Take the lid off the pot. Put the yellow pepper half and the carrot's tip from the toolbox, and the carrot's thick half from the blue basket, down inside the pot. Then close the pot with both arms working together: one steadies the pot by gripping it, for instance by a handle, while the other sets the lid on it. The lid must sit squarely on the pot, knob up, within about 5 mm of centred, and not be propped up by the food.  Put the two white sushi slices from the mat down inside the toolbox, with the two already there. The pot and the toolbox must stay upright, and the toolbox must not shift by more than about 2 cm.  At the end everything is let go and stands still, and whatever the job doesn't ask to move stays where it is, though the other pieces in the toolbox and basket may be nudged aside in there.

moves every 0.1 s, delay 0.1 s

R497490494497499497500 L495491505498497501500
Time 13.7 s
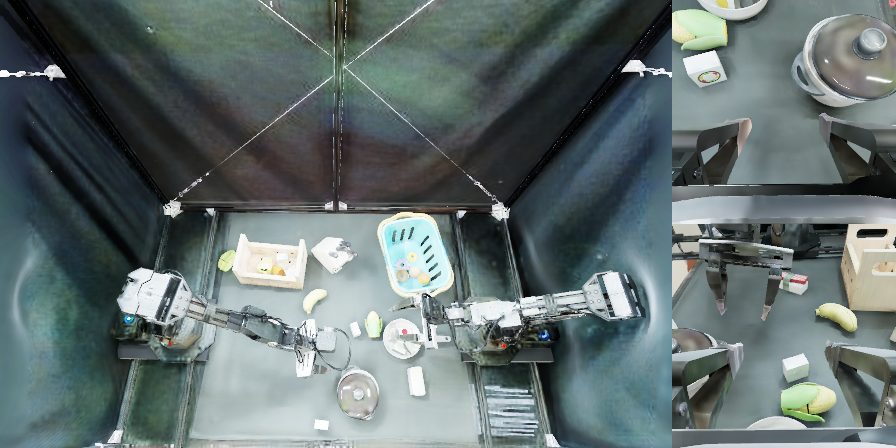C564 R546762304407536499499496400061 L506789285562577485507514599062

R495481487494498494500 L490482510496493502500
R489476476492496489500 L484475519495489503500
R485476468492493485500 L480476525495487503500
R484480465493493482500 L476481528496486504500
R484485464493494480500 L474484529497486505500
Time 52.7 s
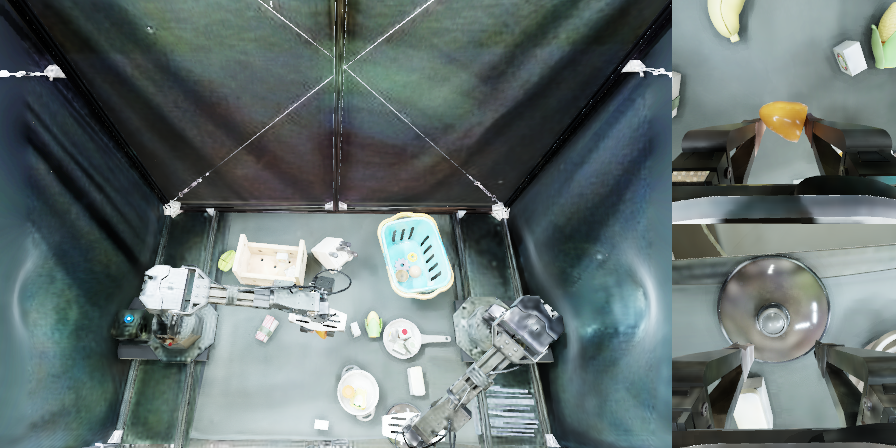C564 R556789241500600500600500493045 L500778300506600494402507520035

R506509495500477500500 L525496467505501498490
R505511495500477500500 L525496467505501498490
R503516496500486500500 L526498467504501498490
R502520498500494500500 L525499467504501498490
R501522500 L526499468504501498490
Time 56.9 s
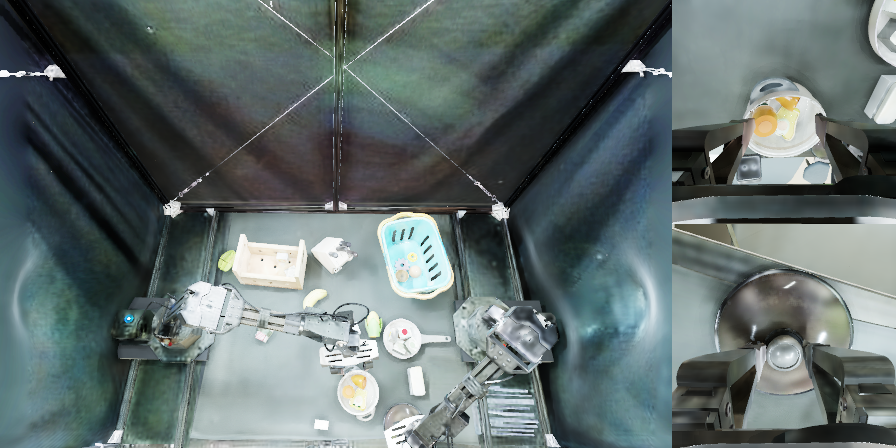C564 R558800239500600500597500523027 L522783276516595475402513487055

L492525514480486503505
L493527511480486504505
L498525501484490504500
L502522494489493503500
L502523491493496503500
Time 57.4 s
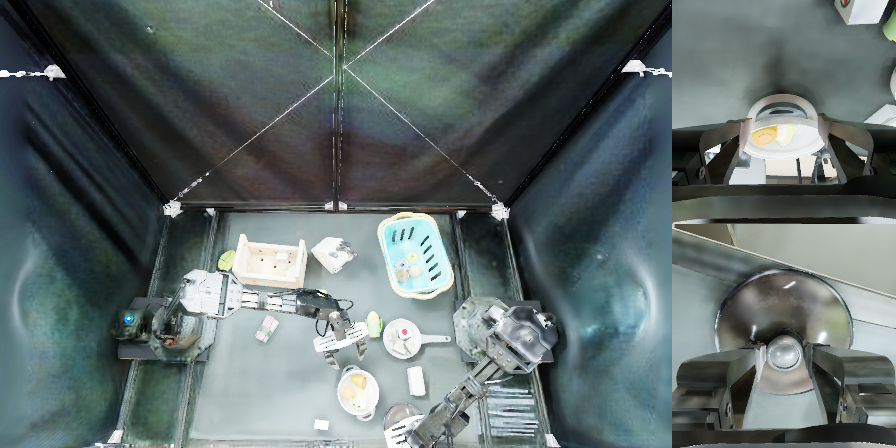C564 R558800239500600500597500524027 L519790281520586454406505468059

L501523490496498503500
L500521491498499503500
L499521490499500503500
L499518492499500503500
L500518492499500503500
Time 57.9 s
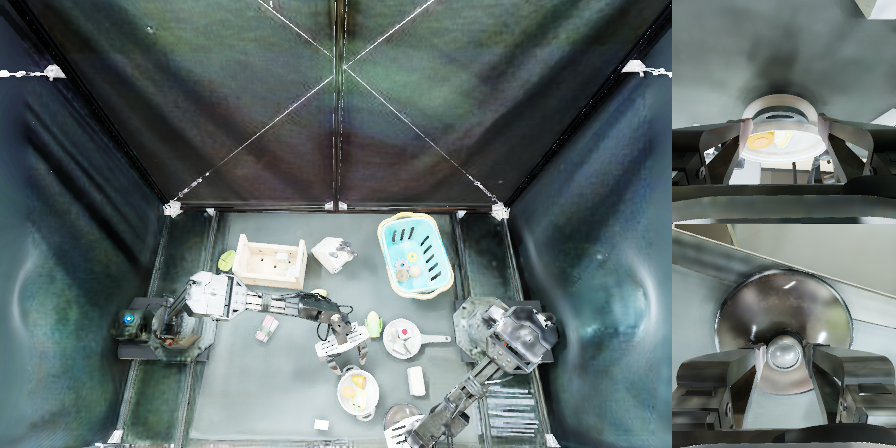C564 R558800239500600500597500524027 L520794278521585451406503465059

L501518492499499503500
L502516492
L502514494
L502512496
L502510497
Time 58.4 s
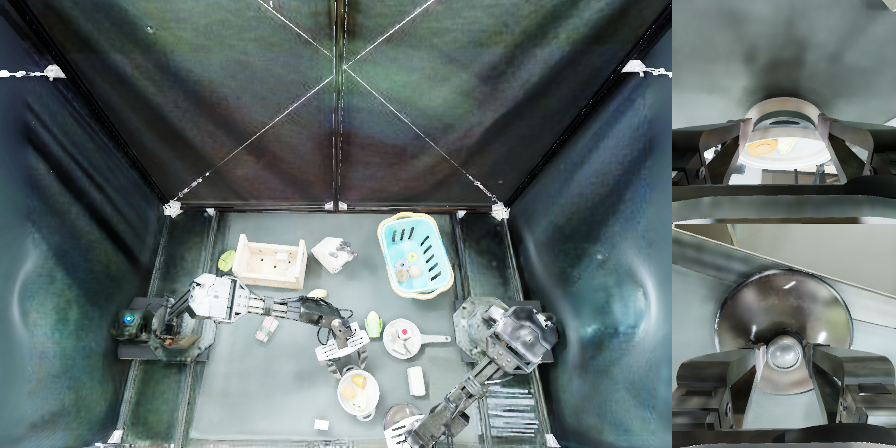C564 R558800239500600500597500524027 L520796276520585451406502465059

L502511498
L502511498
L501511498
L500508498
L500504499
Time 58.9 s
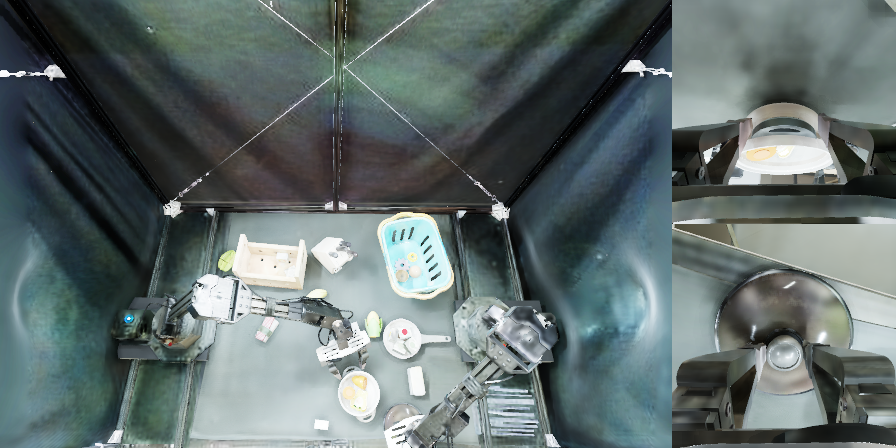C564 R558800239500600500597500524027 L521798275519585451406501465060

hold
hold
L501499500500500500490
L500500501500500500490
L500500501500500500493
